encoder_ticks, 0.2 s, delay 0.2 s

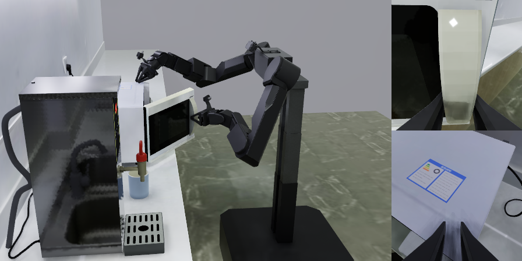R joints -62 33 39 -81 -58 2 65, 742 -189 290, 68 40 -62, 51 -86 1, 20. L joints 31 -29 -79 123 27 45 -22, 471 -24 143, 76 -62 -17, -63 -78 1, 35. Torso joints 80. Base. Camera 642 1985 808, -8 -94 -34, -100 9 0
1346,2420,2488,1128,1390,2067,2791,20,2398,1722,1146,3449,2360,2560,1795,35,80,0,0,2048

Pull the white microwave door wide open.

1356,2414,2494,1138,1386,2069,2794,20,2393,1438,1157,3524,2535,2260,2025,0,80,0,0,2048
